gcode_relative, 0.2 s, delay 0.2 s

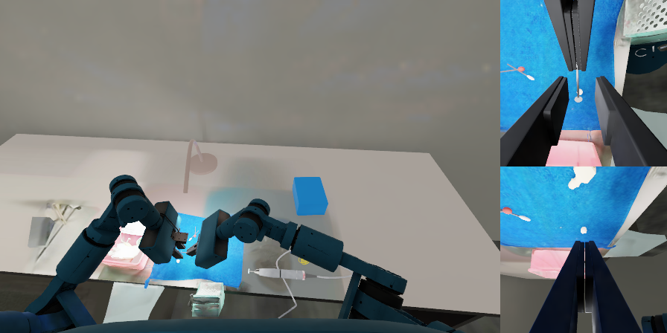R 416 182 74, 1 68 -73, -100 1 0, 1. L 412 217 86, 0 -21 -98, -100 2 0, 23. Base. Camera 61 -1 770, 73 0 -69, 0 -100 -1

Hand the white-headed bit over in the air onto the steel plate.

T1 G91 G1 X12.7 Y-30.2 Z-1.4 A0.0 B0.4 C-2.0 S0.0
T2 G91 G1 X0.0 Y0.0 Z0.0 A0.0 B0.0 C0.0 S23.2
M100 (base) 0.0 -0.1 0.2
